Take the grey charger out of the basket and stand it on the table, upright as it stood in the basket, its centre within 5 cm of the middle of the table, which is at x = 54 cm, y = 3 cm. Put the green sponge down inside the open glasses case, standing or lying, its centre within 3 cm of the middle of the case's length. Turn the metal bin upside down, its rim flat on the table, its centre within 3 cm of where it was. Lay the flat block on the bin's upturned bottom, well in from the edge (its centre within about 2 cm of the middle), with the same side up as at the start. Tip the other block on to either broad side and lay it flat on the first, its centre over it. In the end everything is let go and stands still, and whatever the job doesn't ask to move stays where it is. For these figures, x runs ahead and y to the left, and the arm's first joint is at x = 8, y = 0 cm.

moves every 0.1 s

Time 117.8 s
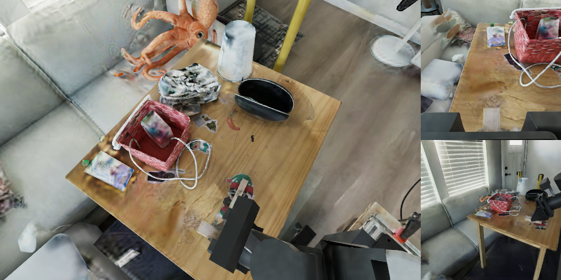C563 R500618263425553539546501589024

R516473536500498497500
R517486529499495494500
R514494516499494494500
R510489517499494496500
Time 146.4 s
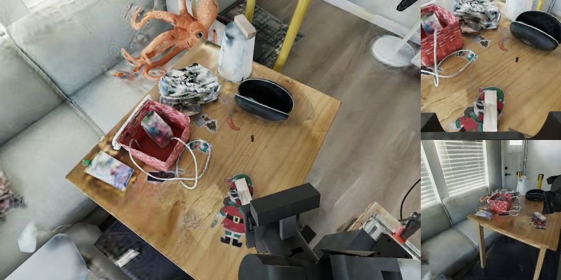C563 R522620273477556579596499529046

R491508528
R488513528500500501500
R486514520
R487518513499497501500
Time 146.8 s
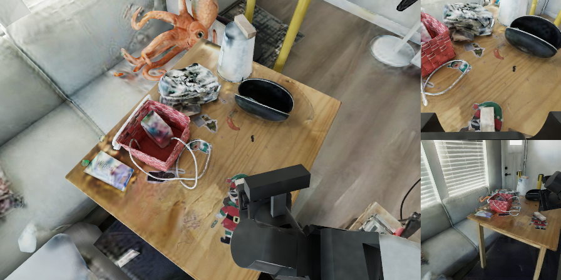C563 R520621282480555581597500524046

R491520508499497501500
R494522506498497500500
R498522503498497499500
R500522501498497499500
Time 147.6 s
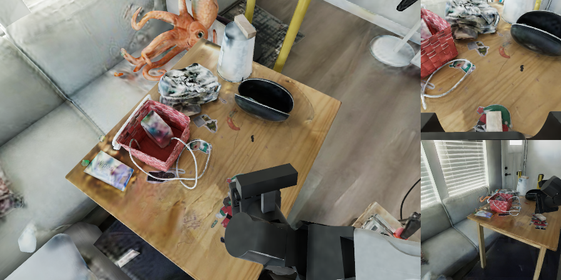C563 R517626284478554581597501525046

R503519499498498498500
R504517499498498498500
R505514499498498498500
R504513499498498498500
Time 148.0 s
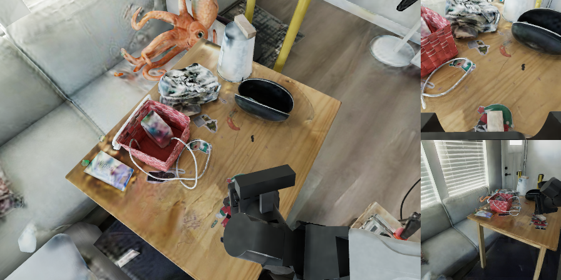C563 R517627284478554581597502525046

R505514499498498498500
R506514499498498498500
R505512499498498497495
R502507499499498498495
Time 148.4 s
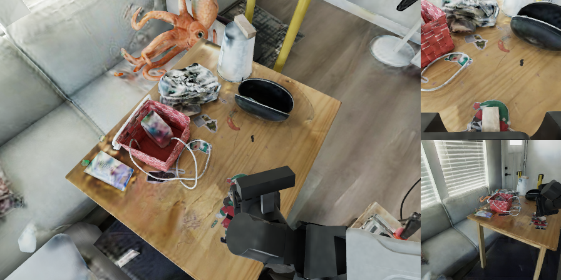C563 R519630283479556580597500526041

R498502500499499500495
R499500500500500501495
R500500500500500500495
R501500500500500500495
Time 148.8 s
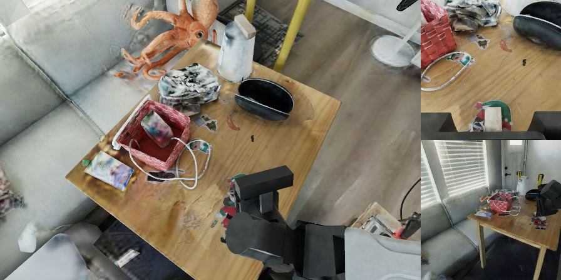C563 R518630283477556580596500527033

R501500500500500500495
R502500500500500500495
R501500500500500500495
R501499500500500500495
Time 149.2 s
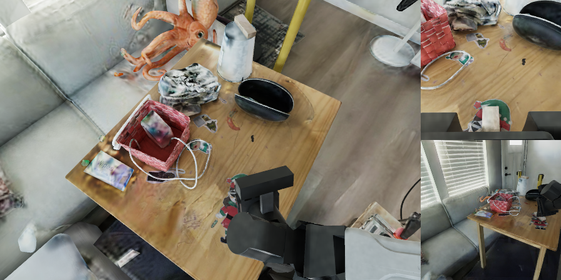C563 R518631283478556580596500527025

R500499500500500500495
R500499500500500500495
R500499500500500500495
R500499500500500500495
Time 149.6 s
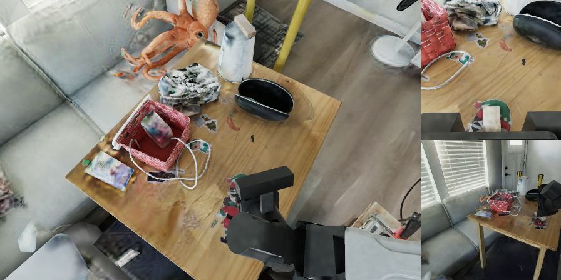C563 R518631283478556580596500527023

R500499500500500500509
R500487500
R500475500
R502459513
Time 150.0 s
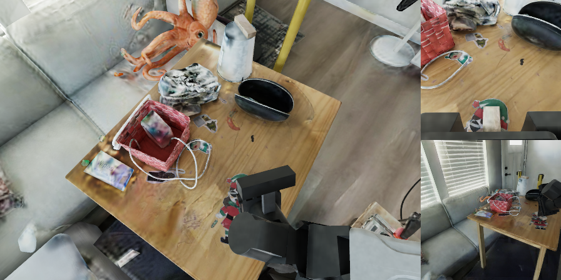C563 R519630283478557579596499527023

R501446526501499501500
R502444543501497500500
R505451549501495498500
R505463545499493496500
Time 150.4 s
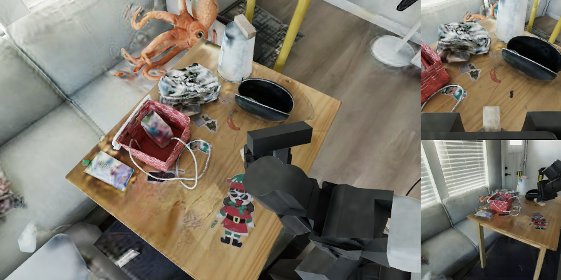C563 R521613299479554581597503523023

R502471538499491496500
R498474533499490497500
R496482521499491497500
R496484523499492497500
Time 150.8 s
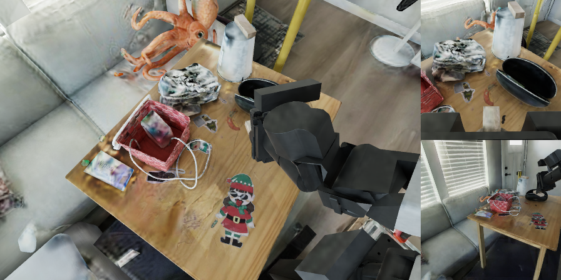C563 R523605310476554581596501528023

R497485528498493497500
R499481537498494498500
R498484527499495498500
R497484525499494498500
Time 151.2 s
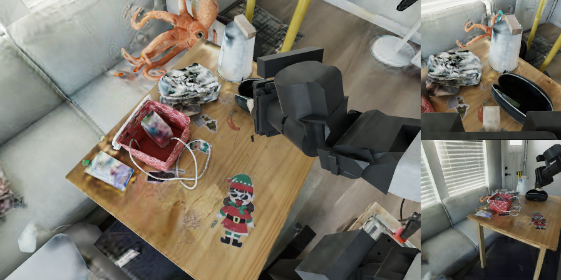C563 R524600321475554580596501529023

R497486527498494498500
R498484535498494498500
R501487527499496499500
R500487526499496498500
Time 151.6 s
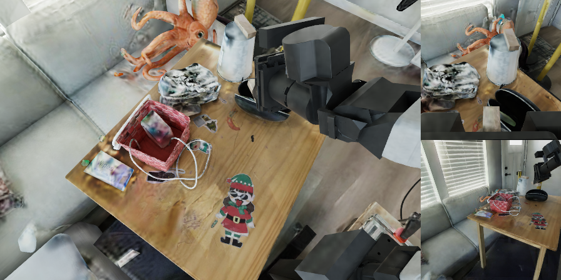C563 R525596331473554580595500532023

R498488527498495498500
R498485537498495498500
R501488528498496499500
R501488526498496499500
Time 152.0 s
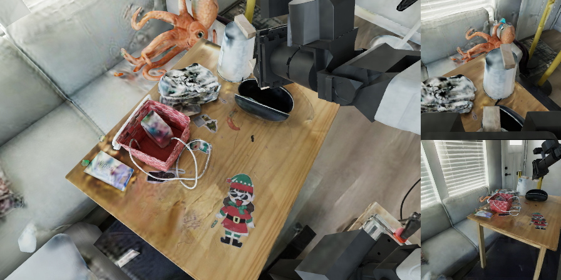C563 R525591342471553580594500534023

R500490527497495498500
R500488536497495498500
R501492526497497498500
R502492525497496498500
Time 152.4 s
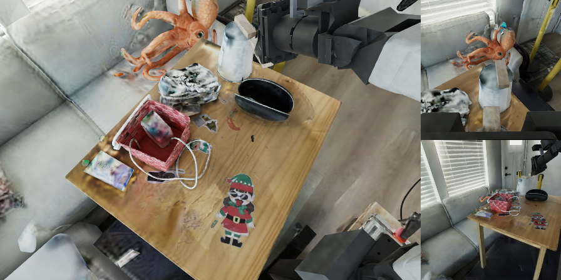C563 R526587352470553579593500536023

R501493525496496498500
R500492531497496498500
R503493529497497498500
R502497521496497498500
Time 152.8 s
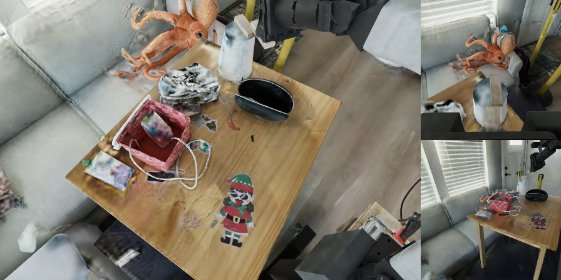C563 R527583363468553579593500538023

R500499516496497498500
R499503509496497498500
R499504507496498498500
R500504507496498499500
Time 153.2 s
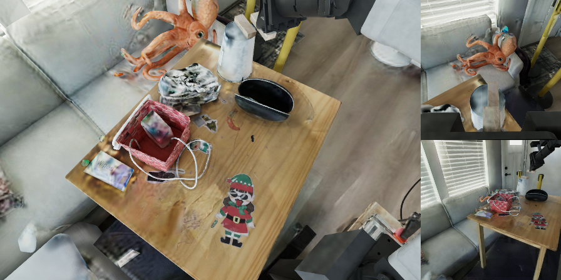C563 R527581367467553578592499540023

R499502509496498499500
R500502509497499499500
R500502508497499499500
R500503507497499499500
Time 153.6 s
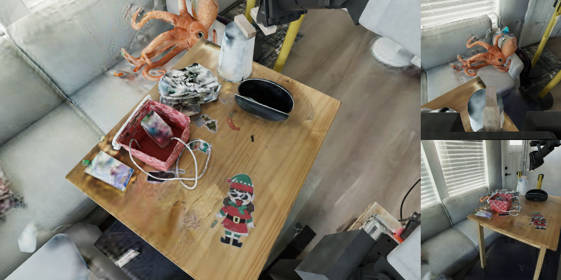C563 R527580370466554577591500540024

R500503507497499499500
R500504505497499499500
R499505502497499499500
R498505500497499499500
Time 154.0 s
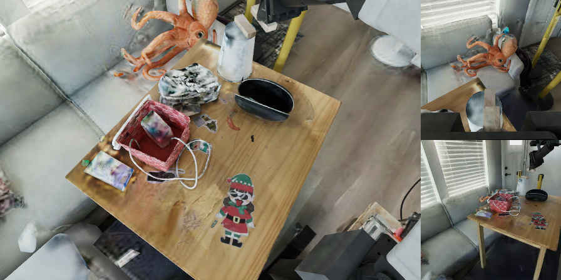C563 R527580371466554577591500541024

R498505500497500499500
R498505501497500499500
R498504501
R499504501
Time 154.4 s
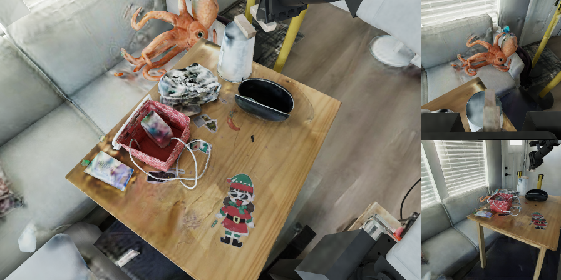C563 R527580371466555576591500541024

R499504499
R499502499
hold
hold
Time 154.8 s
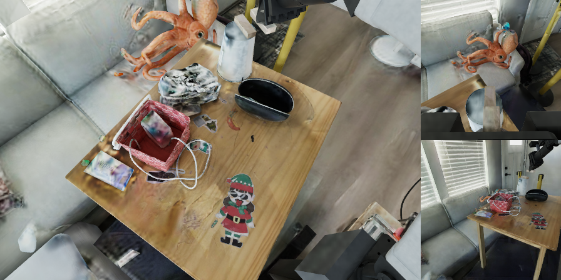C563 R527581371466557575591500541024

hold
hold
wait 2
R496500510
R492500520
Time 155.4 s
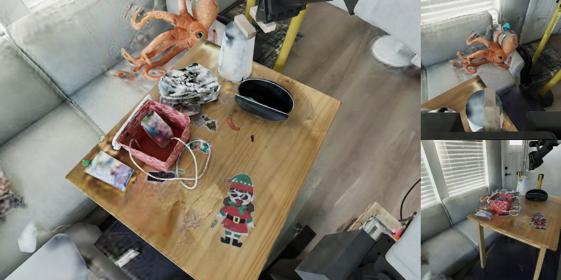C563 R526581373466556576591500541024

R488501529
R488506529
R490512523
R493516516497502499500
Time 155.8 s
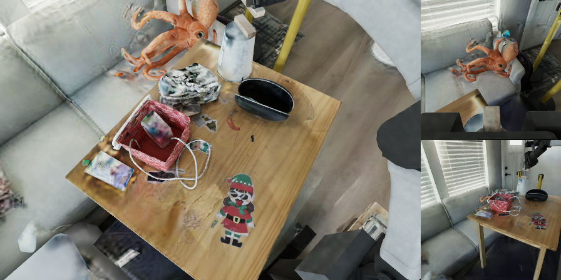C563 R522580383465553577591500541024

R497515506496502499500
R499517501496502499500
R499516500
R499512500
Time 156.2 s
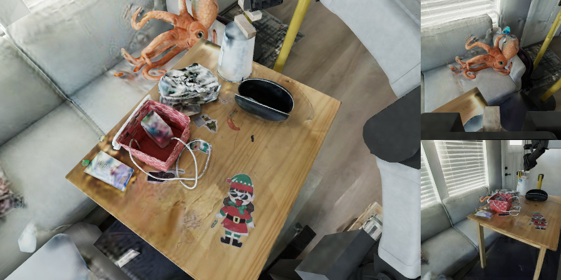C563 R521584385466555576591500541024

R499515500
R499518500
R499517501
R498511502
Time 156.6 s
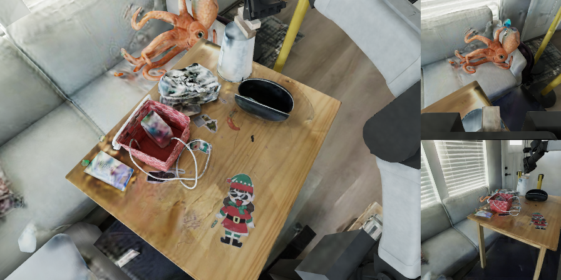C563 R522589385467559574591500541024

R498504503504501502500
R497503504504501502500
R498500502504501502500
R500494500503502501500
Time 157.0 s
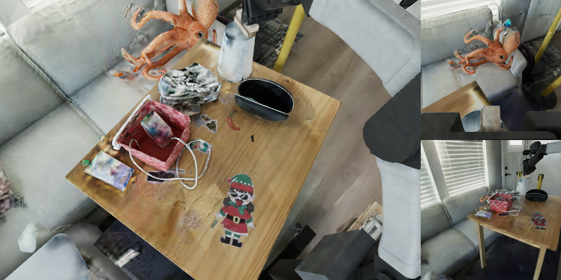C563 R521593386467558574591500541024

R500494498503502501500
R501494496
R500494496
R500494495
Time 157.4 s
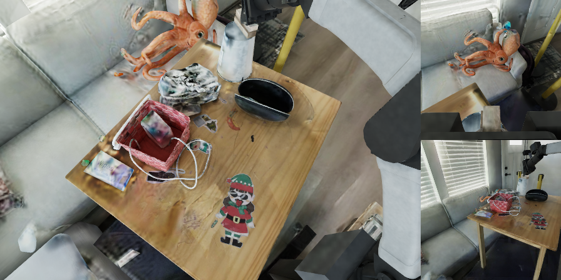C563 R521593387466557575591500541024

R500494495
R500494495500501501514
R501494496500501501510
R500494497500501501506
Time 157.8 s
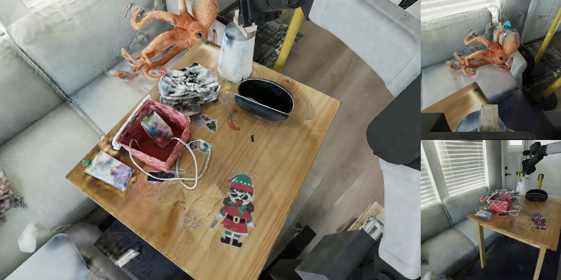C563 R521594386467557575591500540035

R501493498501501500495
R501490499
R501491499
R501494500
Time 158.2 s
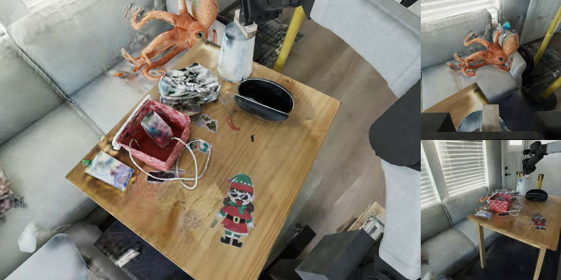C563 R521592385467556576592500540033

hold
R501503501
R500504501
R500503501
R500503501
R500503501
R500503501
R500503501
R500503501
R500503501
R500503501
R500503501
R500502501
R500502501
R500502501
R500502501
R500502501
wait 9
R500489501
R500477501
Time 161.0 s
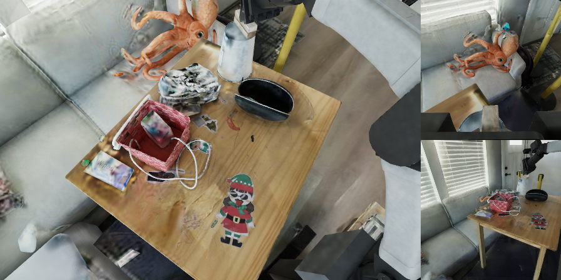C563 R520590386467556576592500540033

R491475488
R484482472
R480494463496499499500
R475492455497499500500
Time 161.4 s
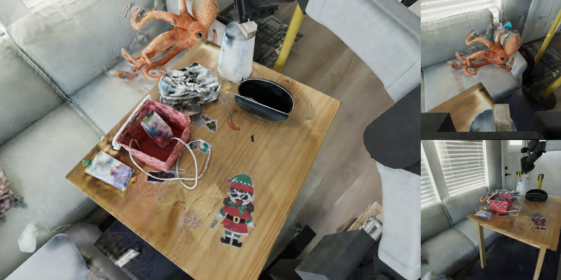C563 R516589381468558575591498541033

R475481456
R477479455502502503500
R483478470504502504500
R483478474504501504500
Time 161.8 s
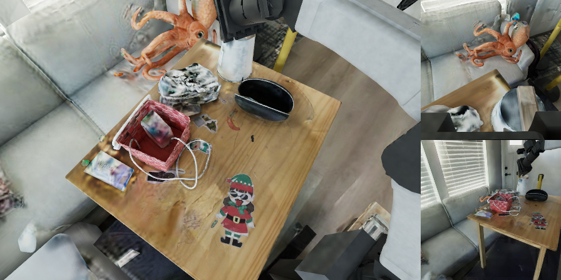C563 R508591368467562571590498543033

R482478473504499503500
R480479467503498502500
R485477473504499502500
R481478470503496502529
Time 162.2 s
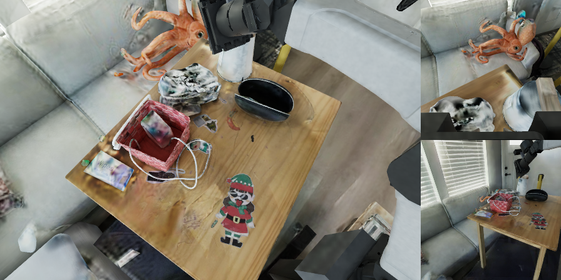C563 R501591359466563570589497546039

R481481467501495500529
R481485462499493498517
R487486467499495499500
R487488464497494498500
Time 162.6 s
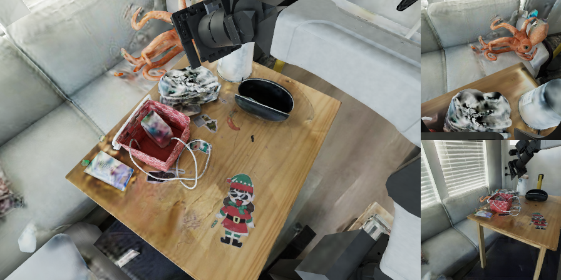C563 R493592351462565566585496553063

R488489462497493497500
R485490458496492496500
R489488465498493497500
R487488464498493497500
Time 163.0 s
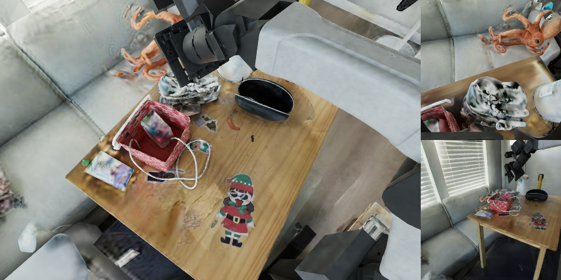C563 R487594341460570559580495560063

R487489464498493497500
R484491461497491496500
R488489469498493497500
R486491469498492497500
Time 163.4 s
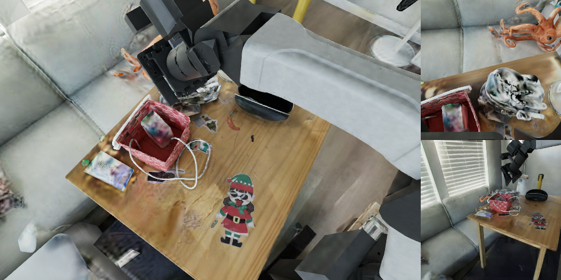C563 R481595330459574554575494566063

R485497470497492496500
R484504468496492495500
R488506476497493496500
R490513478496494495500
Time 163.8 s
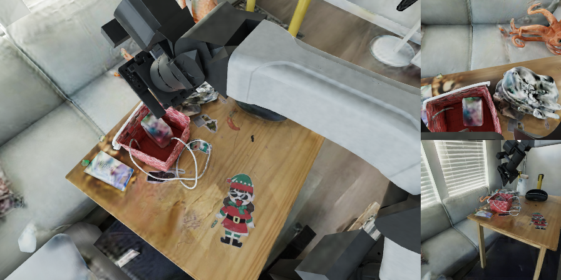C563 R475594322456575549569493572063

R494516482496495495500
R493516483496494495500
R495512486497495496500
R495511487497495497500
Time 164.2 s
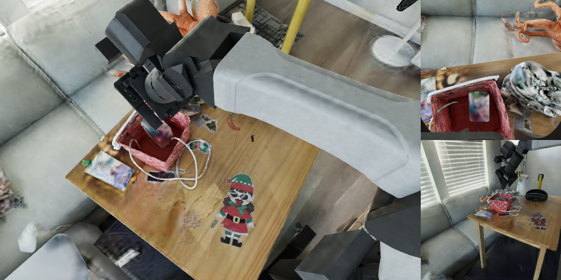C563 R474598319458578546567492574063

R495510488497495497500
R497510490497495497500
R497511491497495497500
R498511492498495498500
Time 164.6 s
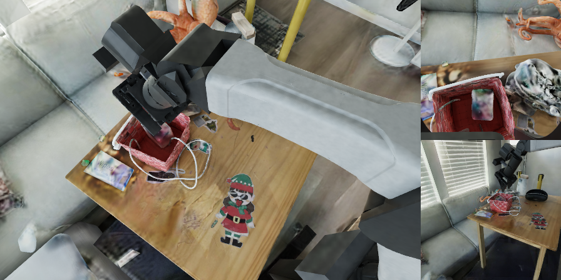C563 R473601318459580545566492575063

R498510493498496499500
R498510493498496499500
R498510493498496499500
R498510493498496499500
R498510493498496499500
R498510493498496499500
R498510493498496499500
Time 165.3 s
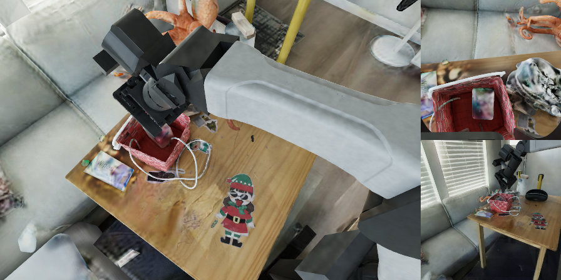C563 R473602317460580544565491575063

R498508494499497500500
R497503497
R497498499
R497494502
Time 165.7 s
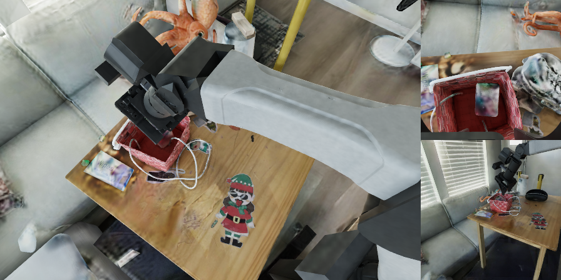C563 R473605315460582541563492577063

R498493502
R499494501
R501495501
R501495500
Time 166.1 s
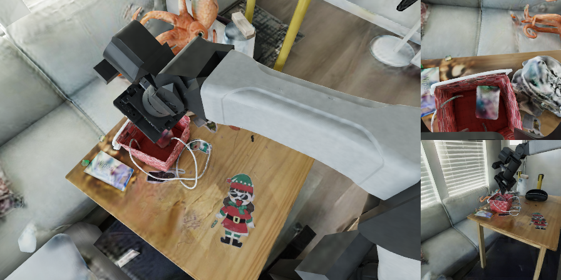C563 R473605316459581542563492577063

R501496500
R501496500
R501496500
R501496500
R501496500
R501496500
R501496500
R501496500
R501496500
R501496500
R501496500
R501497500
R501498500
hold
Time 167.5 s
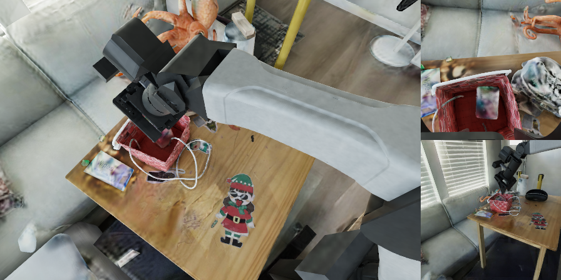C563 R473604316458580542563492577063

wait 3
R493503506
R485504512499502499500
R478512518499504499500
R476529520498505498500
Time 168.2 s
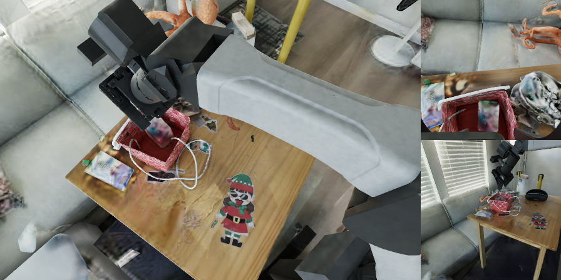C563 R466597320453576545564493577063

R489553510495504494500
R500564503494504491500
R504554501495503492500
R500546503497503495500
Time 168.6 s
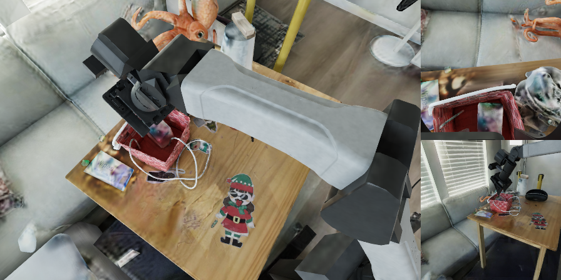C563 R466607320458580543564493576063

R496540506499503498500
R495537507499503499500
R497537506499503498500
R496533506
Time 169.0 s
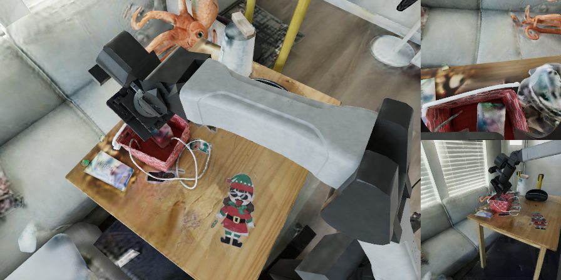C563 R466612320458580543564493576063

R496531506
R497532505499502498500
R498533505499502498500
R498532505499502498500
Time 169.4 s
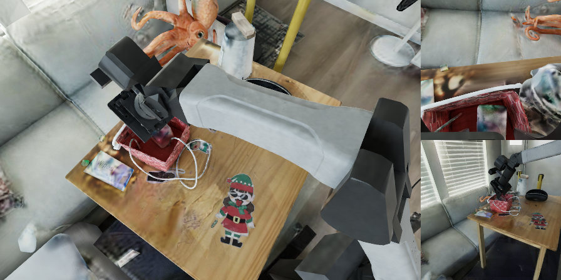C563 R465614320457580543565493576063

R499533504499502497500
R498531505499502498500
R498530505499502498500
R499529504499502497500
